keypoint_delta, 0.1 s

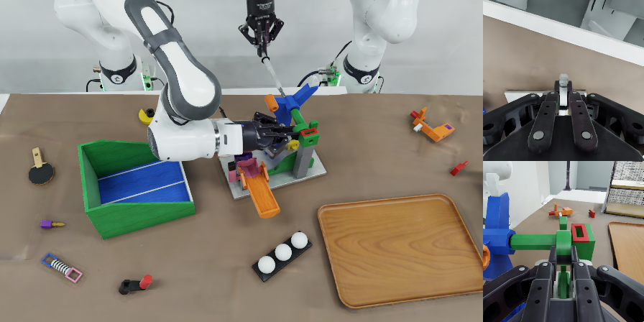R 141 720 597, 91 26 31, 32 0 -95, 18. L 77 717 900, 9 96 -26, 95 0 32, 11. Camera 896, 2 82 58, 100 -2 0

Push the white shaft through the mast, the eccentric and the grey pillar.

R500500500506500484495500517 L499502497493498491515498497
